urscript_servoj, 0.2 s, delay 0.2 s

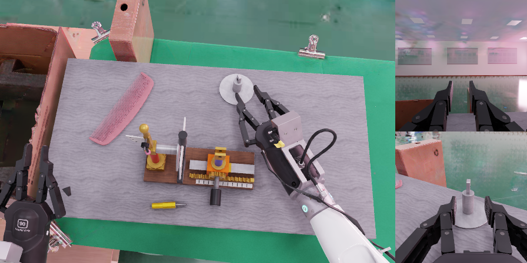R joints -141 59 137 71 21 -14 -77, 603 -77 217, 86 48 -17, 49 -87 0, 39. L joints 170 -59 -130 -59 -53 88 107, 404 294 346, 94 -4 34, -4 -100 0, 24. Camera 232 3 990, 34 3 -94, 8 -100 0
servoj([-2.4568, 1.0299, 2.3887, 1.2475, 0.3586, -0.2457, -1.3465]) # right
rq_move(151) # right
servoj([2.9599, -1.0311, -2.2675, -1.0323, -0.9224, 1.5380, 1.8727]) # left
rq_move(191) # left

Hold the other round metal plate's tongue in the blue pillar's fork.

servoj([-2.3440, 1.0906, 2.2781, 1.0188, 0.3387, -0.3731, -1.2853]) # right
rq_move(149) # right
